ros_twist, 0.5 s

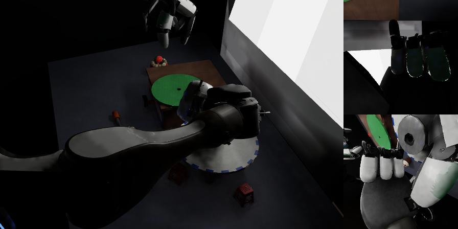R 516 -69 127, 25 8 -96, 28 -96 0, 56, tips 29 113 71, 31 33 77, 19 75 5, 35 73 -7, 50 72 -24. L 526 272 179, 12 -62 -77, 86 46 -23, 64, tips 37 -123 67, 38 -34 72, 19 -76 8, 34 -74 -5, 46 -74 -24. Camera 222 -608 667, 25 73 -64, 95 -32 0

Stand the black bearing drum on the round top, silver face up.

right_twist: {linear: {x: -0.004, y: 0.002, z: -0.014}, angular: {x: -0.03, y: 0.00, z: 0.00}}
right_gripper: {position: 0.040}
right_thumb: {thumb_x: 0.000, thumb_y: 0.000, thumb_z: 0.000}
right_index: {index_x: 0.000, index_y: 0.000, index_z: 0.000}
right_middle: {middle_x: 0.000, middle_y: 0.000, middle_z: 0.000}
right_ring: {ring_x: 0.000, ring_y: 0.000, ring_z: 0.000}
right_little: {little_x: 0.000, little_y: 0.000, little_z: 0.000}
left_twist: {linear: {x: 0.000, y: 0.000, z: 0.000}, angular: {x: 0.00, y: 0.00, z: 0.00}}
left_gripper: {position: 0.069}
left_thumb: {thumb_x: 0.000, thumb_y: 0.000, thumb_z: 0.000}
left_index: {index_x: 0.000, index_y: 0.000, index_z: 0.000}
left_middle: {middle_x: 0.000, middle_y: 0.000, middle_z: 0.000}
left_ring: {ring_x: 0.000, ring_y: 0.000, ring_z: 0.000}
left_little: {little_x: 0.000, little_y: 0.000, little_z: 0.000}
